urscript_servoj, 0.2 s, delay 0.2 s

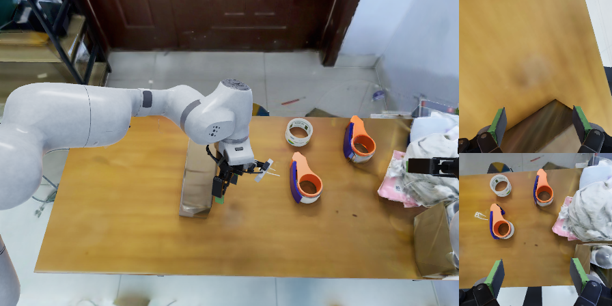R joints -2 -62 -10 -160 -5 125 -4, 349 -411 386, 46 2 -89, -2 -100 -3, 87. L joints 16 47 -59 -106 27 108 61, 400 3 85, -43 5 -90, -81 42 41, 88. Camera 69 -10 954, 47 1 -88, 2 -100 0
servoj([-0.0268, -1.0837, -0.1734, -2.7862, -0.0890, 2.1771, -0.0738]) # right
rq_move(2) # right
servoj([0.2795, 0.8262, -1.0357, -1.8585, 0.4652, 1.8801, 1.0594]) # left
rq_move(0) # left

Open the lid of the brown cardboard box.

rq_move(0) # right
servoj([0.2825, 0.8171, -1.0371, -1.8642, 0.4626, 1.8793, 1.0599]) # left
